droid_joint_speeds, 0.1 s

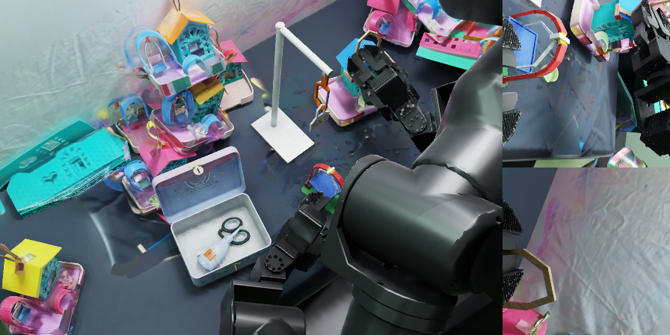R joints 21 -27 38 -117 -2 21 -64, 350 -216 164, 90 -37 -21, -23 -84 49, 6. L joints 23 44 -28 -100 2 -19 -40, 177 49 89, 13 -90 -41, -99 -12 -5, 25. Camera -22 469 1084, 33 -33 -89, -70 -71 0

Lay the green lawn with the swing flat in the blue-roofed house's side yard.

[0.30, -0.31, 0.05, -0.13, 0.07, -0.28, 0.00, 1.00, -0.02, -0.02, -0.01, 0.07, 0.04, -0.05, -0.05, 0.71]
